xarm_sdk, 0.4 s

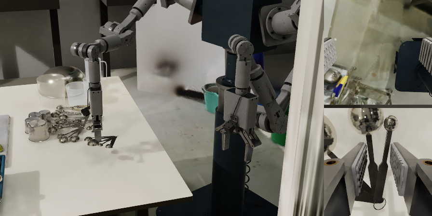R 610 -99 74, 1 0 -100, -43 -90 0, 25. L 430 439 175, 2 1 -100, 3 -100 -1, 81. Base. Camera 1312 1261 838, -54 -74 -40, -81 59 0
right.set_servo_cartesian([610.3, -99.0, 74.0, 180.0, -0.4, -25.5])
right.set_gripper_position(260)
left.set_servo_cartesian([430.1, 439.0, 175.3, -179.3, -1.4, 1.9])
left.set_gripper_position(850)
base.move(0.0, 0.0, 0.0)

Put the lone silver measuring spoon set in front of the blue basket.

right.set_servo_cartesian([610.2, -98.8, 74.1, 179.9, -0.4, -25.6])
right.set_gripper_position(215)
left.set_servo_cartesian([429.9, 439.2, 175.4, -179.2, -1.3, 1.9])
base.move(13.5, 14.7, 2.1)
